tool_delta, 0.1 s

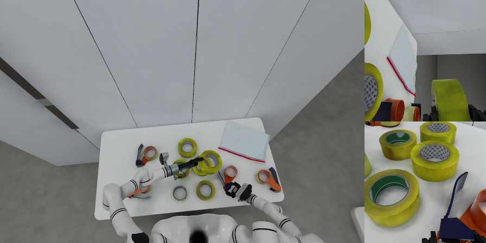R 276 1353 207, -46 76 45, 69 0 72, 51. L 81 1169 326, 91 24 34, 21 -97 11, 47. Camera 1397, -1 90 45, 100 2 0

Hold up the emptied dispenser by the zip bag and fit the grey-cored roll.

R501500499501500499459 L501499500500500500456
